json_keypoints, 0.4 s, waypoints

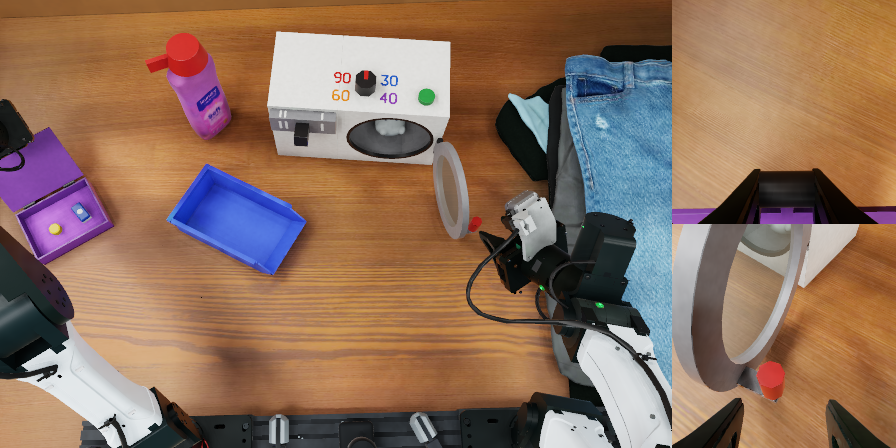R 289 -213 96, 69 42 -59, 52 -85 1, 40. L 448 530 118, 47 28 -84, 51 -86 0, 24. Camera 28 28 894, 33 -1 -95, -2 -100 0
{"right": {"points": [205.8, -263.8, 165.8, 273.4, -188.0, 95.3, 304.6, -238.8, 95.7]}, "left": {"points": [391.6, 496.1, 218.2, 459.4, 511.0, 117.9, 437.1, 548.7, 117.9]}}

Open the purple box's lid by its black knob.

{"right": {"points": [199.8, -262.1, 160.7, 266.5, -185.6, 90.3, 297.3, -235.1, 89.9]}, "left": {"points": [390.6, 496.8, 218.2, 457.7, 515.0, 118.7, 439.2, 546.4, 118.7]}}
